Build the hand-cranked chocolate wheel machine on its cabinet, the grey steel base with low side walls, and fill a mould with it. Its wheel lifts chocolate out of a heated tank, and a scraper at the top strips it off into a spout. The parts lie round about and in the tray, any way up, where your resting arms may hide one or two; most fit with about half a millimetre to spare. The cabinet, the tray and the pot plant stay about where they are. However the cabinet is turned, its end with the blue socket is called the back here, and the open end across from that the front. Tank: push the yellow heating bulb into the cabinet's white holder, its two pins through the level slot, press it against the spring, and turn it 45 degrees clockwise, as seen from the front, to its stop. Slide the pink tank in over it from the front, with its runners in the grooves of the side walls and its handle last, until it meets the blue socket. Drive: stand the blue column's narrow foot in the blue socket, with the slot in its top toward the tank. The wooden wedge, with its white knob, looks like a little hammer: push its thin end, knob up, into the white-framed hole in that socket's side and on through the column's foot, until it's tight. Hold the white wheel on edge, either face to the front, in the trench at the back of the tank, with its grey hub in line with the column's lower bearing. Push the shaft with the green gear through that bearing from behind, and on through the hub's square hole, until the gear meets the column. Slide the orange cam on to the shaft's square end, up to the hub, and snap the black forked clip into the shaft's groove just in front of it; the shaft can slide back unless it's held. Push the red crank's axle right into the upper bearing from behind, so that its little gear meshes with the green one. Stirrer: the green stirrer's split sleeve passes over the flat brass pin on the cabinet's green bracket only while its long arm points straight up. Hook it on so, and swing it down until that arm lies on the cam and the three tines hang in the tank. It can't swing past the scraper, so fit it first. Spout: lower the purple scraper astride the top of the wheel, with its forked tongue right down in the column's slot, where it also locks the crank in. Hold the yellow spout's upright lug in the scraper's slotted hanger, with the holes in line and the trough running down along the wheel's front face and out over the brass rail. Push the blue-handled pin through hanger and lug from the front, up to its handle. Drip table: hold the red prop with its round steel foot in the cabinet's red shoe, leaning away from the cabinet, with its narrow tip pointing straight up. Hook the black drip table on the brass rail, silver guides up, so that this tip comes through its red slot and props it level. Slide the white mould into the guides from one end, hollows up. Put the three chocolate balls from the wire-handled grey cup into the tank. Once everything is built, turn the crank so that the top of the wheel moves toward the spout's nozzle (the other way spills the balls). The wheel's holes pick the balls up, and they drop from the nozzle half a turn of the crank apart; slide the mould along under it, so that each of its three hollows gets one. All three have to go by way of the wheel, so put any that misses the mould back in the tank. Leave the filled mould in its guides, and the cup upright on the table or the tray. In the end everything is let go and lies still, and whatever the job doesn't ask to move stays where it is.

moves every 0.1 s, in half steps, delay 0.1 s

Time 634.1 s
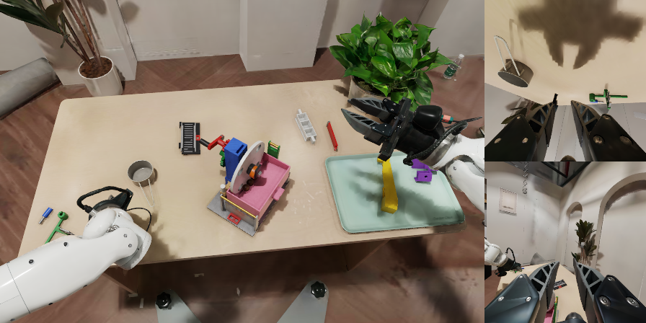C557 R553619359411490545546492588023e624597256 L411685333449569551444519419023e392611248

L449504455492480507500
L453504457492480507500
L456508465492482505500
L461510476494486506500
L467508480496486506500
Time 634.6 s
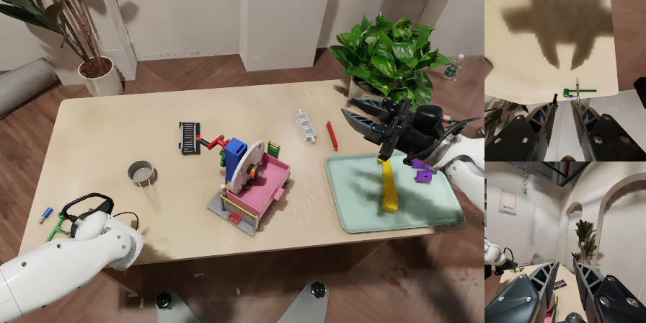C557 R553619359411490545546492588023e624597256 L399687323437569536458509410023e391610246

L475506486498490504500
L484504493498494502500
L486508497498494502500
L488510501
L490510501498496502500
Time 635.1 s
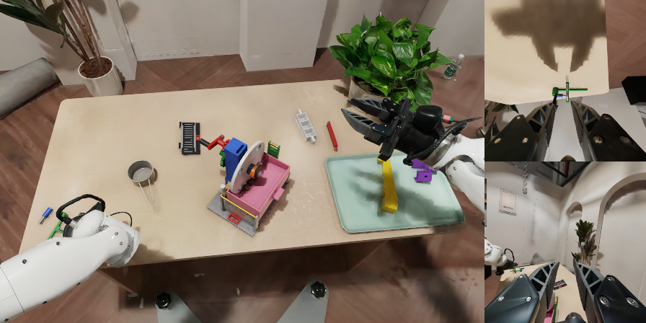C557 R553619359411490545546492588023e624597256 L393688320433568529465505407023e391611247

L490510501498494502500
L490508503498494502500
L490508501
L494504502
Le500492508
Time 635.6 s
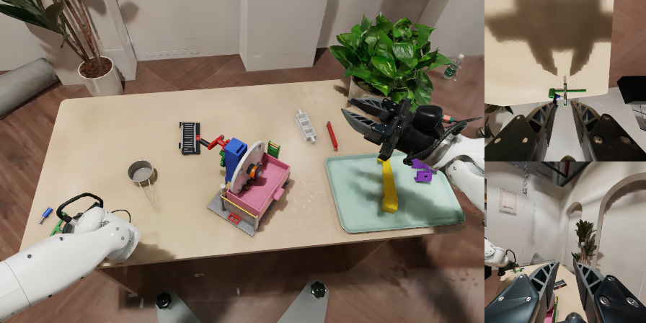C557 R553619359411490545546492588023e624597256 L391691321431568525469503405023e392612248

Le500492508
L498498502
hold
L498498502
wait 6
L486512505
L473524508
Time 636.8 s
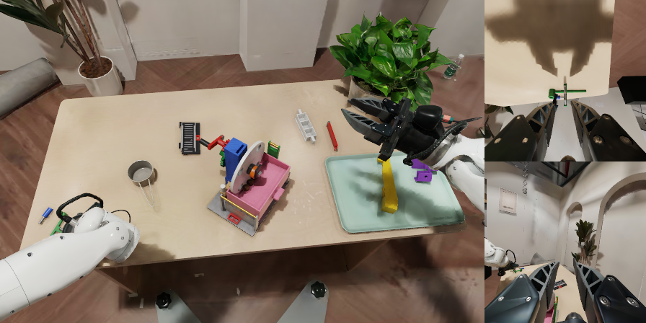C557 R553619359411490545546492588023e624597256 L390691321431568526468504405023e392611249

L480520501
L486516501
L486518505500500500500
L484518505
L490516503
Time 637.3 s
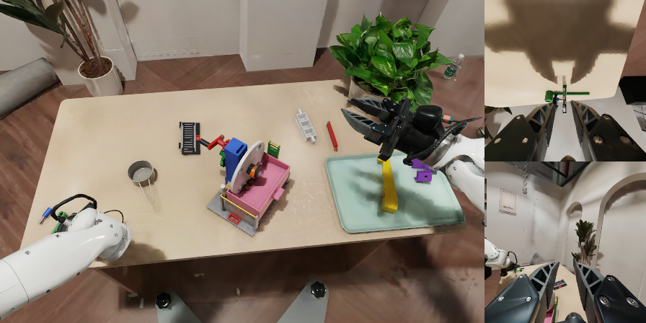C557 R553619359411490545546492588023e624597256 L385695323430567526469504405023e392612249

L494512502
L496510502
L494512502
L492512503e501496510
L494512504e501494512
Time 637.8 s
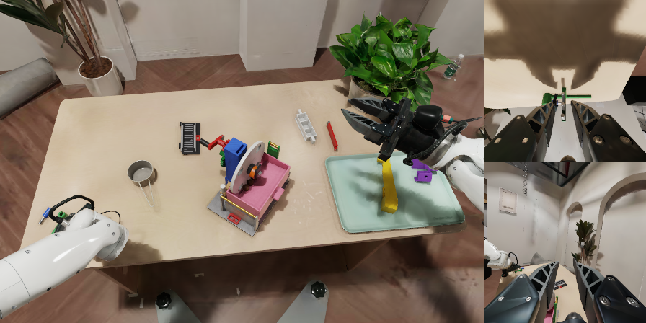C557 R553619359411490545546492588023e624597256 L382698323430567526469504405023e392613249

L496506502
L500504500500500500477
L502502500500500500477
L504502500500500500491
L504502500500500500495
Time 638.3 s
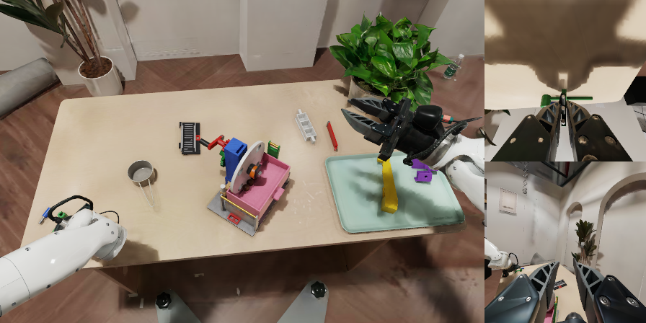C557 R553619359411490545546492588023e624597256 L381699324430567525469504405005e392612250

L504502500500500500495
L502502500500500500495
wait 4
R488496499511494491500 L502480500498506502495
R474490500521488481500 L502458500496514506495
R468480504527484480500 L514444507495524510495
R468480504529484480500 L527442512495532514495
